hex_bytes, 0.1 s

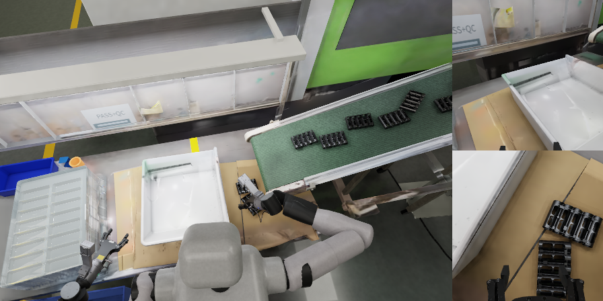R 83 1217 484, -32 87 37, 80 4 60, 70. L -479 1127 302, 25 37 90, 96 4 -29, 70. Camera 1334, -1 84 54, 100 1 0

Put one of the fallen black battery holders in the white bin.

7F88298377F077E808000800800800800800800000
